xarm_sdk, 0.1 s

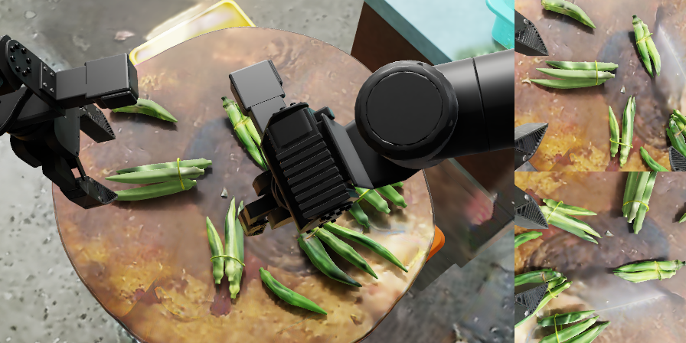R 384 -79 258, 17 3 -99, 20 -98 0, 65. L 485 132 269, -3 -28 -96, -100 9 0, 80. Camera 148 11 957, 39 -9 -92, -21 -98 0
right.set_servo_cartesian([383.6, -78.6, 257.7, 180.0, -9.8, 11.4])
right.set_gripper_position(513)
left.set_servo_cartesian([484.8, 131.8, 268.6, 179.9, -16.2, -94.9])
left.set_gripper_position(628)

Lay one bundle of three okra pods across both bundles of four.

right.set_servo_cartesian([381.4, -49.6, 254.5, 180.1, -6.8, 5.0])
right.set_gripper_position(511)
left.set_servo_cartesian([494.8, 153.6, 270.9, 180.2, -15.1, -92.2])
left.set_gripper_position(621)
